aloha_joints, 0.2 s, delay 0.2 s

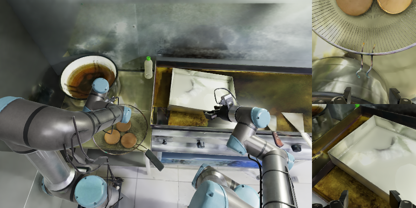R joints 60 -113 147 -142 -54 126, 425 -214 336, 51 38 -77, 52 -85 -8, 66. L joints 78 -77 130 -155 -67 -62, 519 434 215, 26 34 -90, -79 62 0, 61. Camera -82 42 1213, 52 3 -86, 6 -100 0
[1.357, -1.338, 2.267, -2.700, -1.175, -1.076, 0.70, 1.047, -1.966, 2.557, -2.476, -0.944, 2.202, 0.75]

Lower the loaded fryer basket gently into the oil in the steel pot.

[1.190, -1.249, 2.404, -2.978, -0.946, -1.155, 0.70, 1.476, -1.912, 2.776, -2.888, -1.070, 2.530, 0.75]
